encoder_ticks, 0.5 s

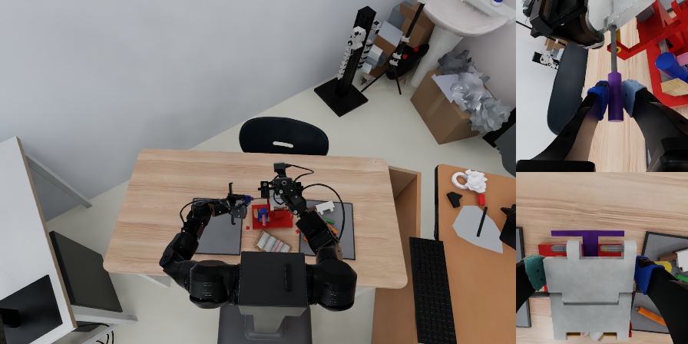R joints 48 5 -42 65 25 -31 -77, 393 -38 160, 35 2 -94, 5 -100 0, 76. L joints -29 -38 41 64 29 -20 -45, 350 83 161, 42 -83 -37, -69 -3 -72, 13. Camera -111 17 1246, 47 2 -88, 2 -100 -2
2600,2106,1565,2792,2327,1693,1173,76,1717,1620,2512,2775,2378,1824,1534,13

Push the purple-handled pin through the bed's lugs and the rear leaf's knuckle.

2600,2106,1564,2791,2326,1693,1173,35,1714,1628,2517,2778,2379,1818,1540,0
